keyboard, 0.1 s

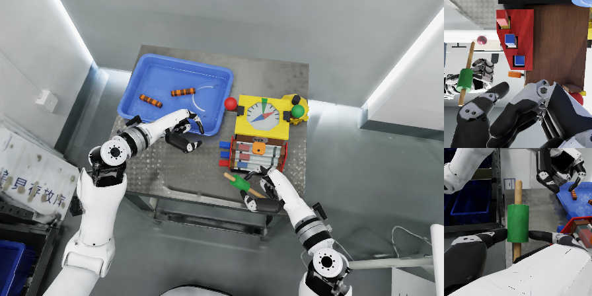R 51 660 196, -92 32 24, 25 0 97, 25, tips -5 112 212, -5 155 204, -15 117 145, -33 120 143, -51 125 142. L -56 666 326, 96 22 -17, 17 1 98, 20, tips 86 104 176, 87 156 181, 74 120 126, 90 120 117, 107 125 111. Camera 799, 0 91 41, 100 0 0

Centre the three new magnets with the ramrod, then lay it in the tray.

R> d2 r3 i1 e1 j6 x25 L> d7 r2 s11 k2 e1 l4 z14 thumb 0 -1 0 index 0 1 0
